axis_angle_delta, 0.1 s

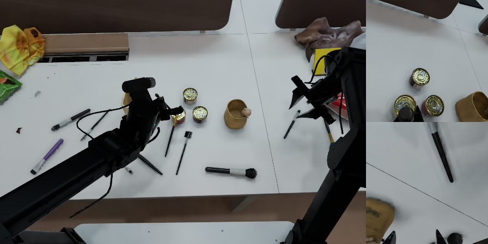R 393 -350 116, -2 32 -95, -83 -53 -16, 32. L 380 65 218, 85 -27 -45, -9 -92 38, 6. Camera -10 7 849, 45 0 -89, -1 -100 0

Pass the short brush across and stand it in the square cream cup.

right position: 0.4 -1.9 -1.6; rotation: -0.65 -0.10 0.75 7.4; gripper: 3.3
left position: 0.2 3.1 0.9; rotation: 0.85 -0.05 -0.53 5.8; gripper: 0.0
